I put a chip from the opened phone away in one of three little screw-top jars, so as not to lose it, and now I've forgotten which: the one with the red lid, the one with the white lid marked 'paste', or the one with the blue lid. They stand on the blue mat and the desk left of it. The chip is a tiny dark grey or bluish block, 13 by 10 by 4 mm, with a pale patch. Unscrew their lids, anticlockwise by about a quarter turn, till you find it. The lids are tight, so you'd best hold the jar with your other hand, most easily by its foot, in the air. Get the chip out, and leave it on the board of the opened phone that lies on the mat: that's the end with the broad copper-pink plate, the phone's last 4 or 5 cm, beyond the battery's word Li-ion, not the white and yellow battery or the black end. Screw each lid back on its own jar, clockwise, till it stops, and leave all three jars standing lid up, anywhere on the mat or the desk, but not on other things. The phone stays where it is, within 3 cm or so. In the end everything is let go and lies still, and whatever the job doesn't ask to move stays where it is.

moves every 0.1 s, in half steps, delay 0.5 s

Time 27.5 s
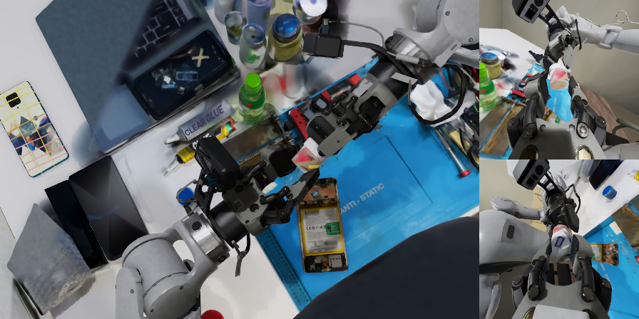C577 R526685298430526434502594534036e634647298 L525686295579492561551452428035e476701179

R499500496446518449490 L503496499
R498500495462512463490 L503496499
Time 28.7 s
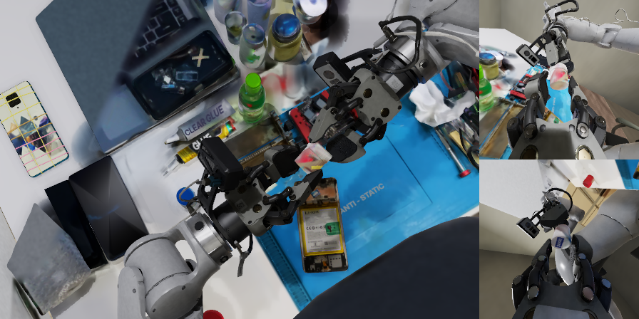C577 R528684297430525433567555451036e634646298 L526685295579492560550452428035e476701179

R504502506 L496502501
R502502505 L496502501
R502500505 L496502501500500500514
R504500506 L496502501500500500514
R502502505 L496502501500498500511
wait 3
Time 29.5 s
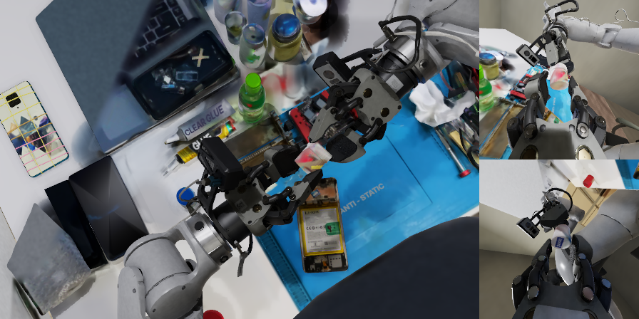C577 R528684297430525433567555451036e634646298 L526685295579492560550452428036e476701179

hold
R516496514508496496490 L500500500500500500517
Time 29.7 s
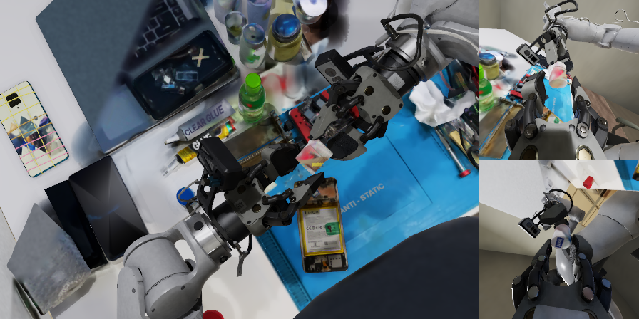C577 R528684298430525434567555450036e634646298 L526685295579492560550453428047e476701179

R534490529513492494490 L500500500500500500517
R542502530522490491490 L500500500500500500510
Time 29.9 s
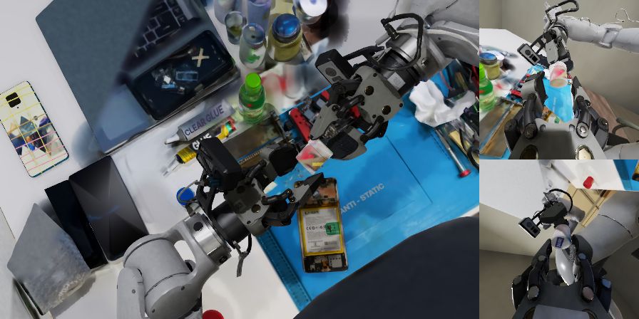C577 R528684298430525434567555450036e634646298 L526685295579492561550452428047e476701178

R546522521532486488490
R547534506532484488490 Le485498501
R545538499531484490490 Le480498501
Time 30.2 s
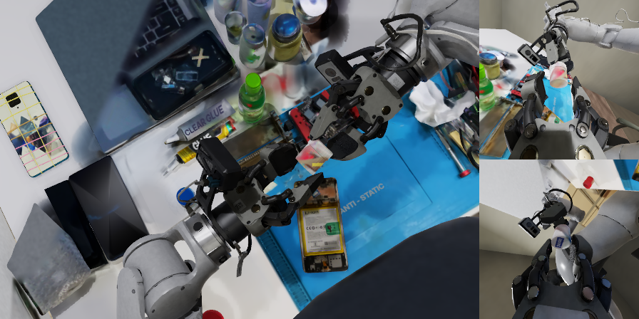C577 R529685298432528432569554452036e634645298 L526685295579492561550452428054e476701178

R546542495530482487490
R546540497530482487490
